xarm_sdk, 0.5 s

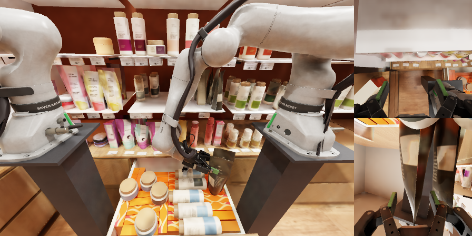R -3 -215 360, -34 -91 -23, 94 -31 -17, 68. L 137 683 956, 49 -1 -87, 1 -100 2, 91. Camera -427 -3 851, 89 -3 -46, -2 -100 1
right.set_servo_cartesian([-2.5, -215.0, 359.8, -142.4, 73.4, 108.2])
right.set_gripper_position(639)
left.set_servo_cartesian([136.5, 683.0, 956.5, 178.7, -29.1, 1.5])
left.set_gripper_position(849)

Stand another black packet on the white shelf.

right.set_servo_cartesian([-2.8, -215.9, 359.9, -141.7, 73.7, 108.9])
right.set_gripper_position(245)
left.set_gripper_position(850)
